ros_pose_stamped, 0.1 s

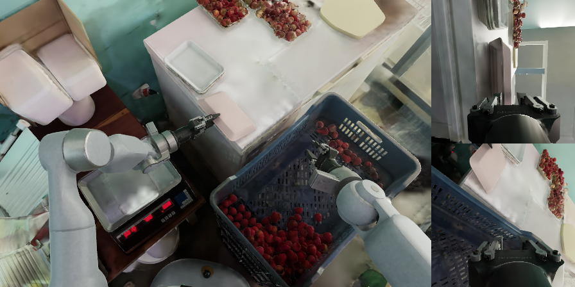R 547 -254 385, 69 23 -68, 72 -20 66, 30. L 646 57 262, 70 -69 -18, 14 -12 98, 30. Camera 156 -39 1283, 36 7 -93, 20 -98 0
right_pose: {position: {x: 0.5466, y: -0.2542, z: 0.3850}, orientation: {x: 0.682, y: 0.613, z: 0.365, w: 0.157}}
right_gripper: {position: 0.0302}
left_pose: {position: {x: 0.6455, y: 0.0567, z: 0.2618}, orientation: {x: 0.706, y: 0.302, z: 0.244, w: 0.592}}
left_gripper: {position: 0.0301}

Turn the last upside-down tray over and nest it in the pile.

right_pose: {position: {x: 0.5465, y: -0.2542, z: 0.3850}, orientation: {x: 0.683, y: 0.613, z: 0.365, w: 0.157}}
right_gripper: {position: 0.0305}
left_pose: {position: {x: 0.6615, y: 0.0417, z: 0.2949}, orientation: {x: 0.706, y: 0.302, z: 0.244, w: 0.592}}
left_gripper: {position: 0.0184}
